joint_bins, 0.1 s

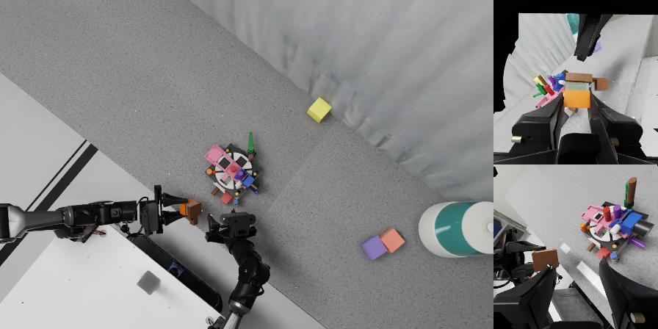R joints 13 81 -68 48 61 -34, 294 -76 166, 29 71 -64, 64 -64 -42, 61. L joints -43 66 -29 10 -18 17, 247 30 142, 67 -71 -22, -71 -52 -48, 33. Camera 274 -165 1503, 13 9 -99, 61 -79 1

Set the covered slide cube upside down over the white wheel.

126 138 117 113 127 122 159 132 132 119 144 140 139 0
